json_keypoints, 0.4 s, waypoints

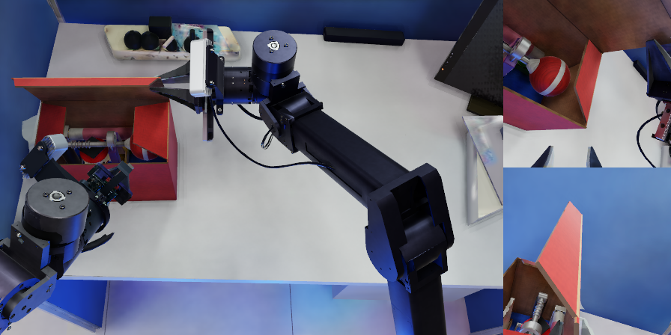R 435 109 252, -2 100 -1, 94 2 33, 11. L 295 160 227, 82 -25 -52, 25 -66 71, 22. Camera 6 4 868, 43 -5 -90, -1 -100 5
{"right": {"points": [436.9, -11.4, 253.1, 420.4, 108.3, 246.8, 449.5, 108.9, 257.1]}, "left": {"points": [197.1, 190.5, 289.3, 300.6, 146.6, 242.4, 290.2, 174.2, 212.4]}}

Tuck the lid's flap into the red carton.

{"right": {"points": [408.9, -10.6, 239.7, 395.6, 109.3, 230.6, 418.8, 109.5, 249.9]}, "left": {"points": [184.1, 183.9, 271.0, 297.0, 147.2, 243.5, 285.3, 163.0, 206.4]}}
